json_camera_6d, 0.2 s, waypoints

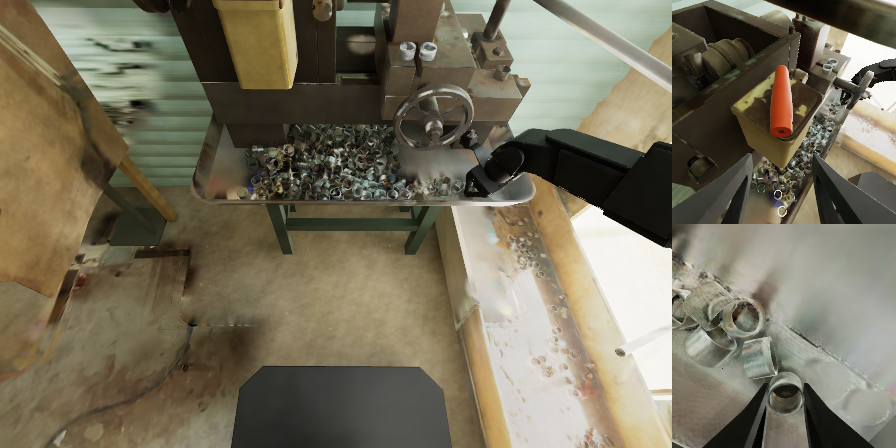R 325 -81 711, -14 33 93, 82 -49 29, 27. L -205 -315 352, 72 -15 68, 57 69 -45, 46. Base. Camera 586, 1 -50 -86
{"right": {"position": [0.325, -0.081, 0.711], "rotation": [-0.555, -0.806, 0.205, 0.821, -0.491, 0.293], "gripper": 0.027}, "left": {"position": [-0.205, -0.315, 0.352], "rotation": [0.396, -0.711, -0.582, 0.571, 0.686, -0.451], "gripper": 0.046}, "base": [0.000, 0.000, 0.000]}

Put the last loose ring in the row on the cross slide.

{"right": {"position": [0.345, -0.092, 0.682], "rotation": [-0.553, -0.808, 0.203, 0.820, -0.485, 0.303], "gripper": 0.014}, "left": {"position": [-0.205, -0.315, 0.352], "rotation": [0.398, -0.711, -0.579, 0.575, 0.685, -0.447], "gripper": 0.046}, "base": [0.000, 0.000, 0.000]}
